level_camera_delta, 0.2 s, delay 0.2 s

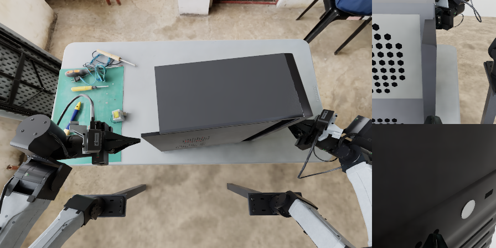R 316 509 149, -81 16 57, 57 -1 82, 0. L -130 421 70, 99 11 12, 12 -2 -99, 0. Camera 711, 0 97 26, 100 0 0

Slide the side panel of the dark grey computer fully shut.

R498499497498499503500 L500500500500500500500
